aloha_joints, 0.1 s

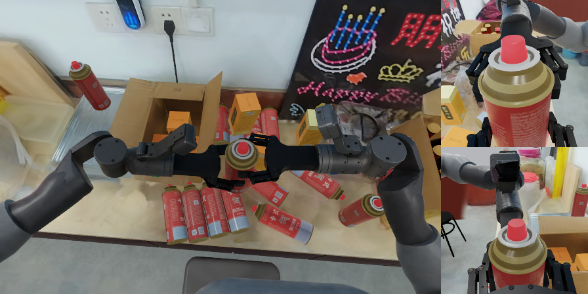R joints 29 34 -22 -113 42 35 58, 343 28 393, -2 100 -9, 100 2 0, 63. L joints -65 74 73 -119 -73 7 -41, 343 37 342, 8 -97 -21, -100 -8 0, 64. Camera 129 60 837, 47 3 -88, 7 -100 0
[-1.134, 1.286, 1.271, -2.071, -1.271, 0.114, -0.722, 0.88, 0.500, 0.595, -0.382, -1.975, 0.741, 0.604, 1.005, 0.88]

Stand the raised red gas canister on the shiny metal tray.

[-1.132, 1.286, 1.272, -2.070, -1.268, 0.115, -0.723, 0.32, 0.498, 0.599, -0.379, -1.975, 0.744, 0.602, 1.008, 1.00]
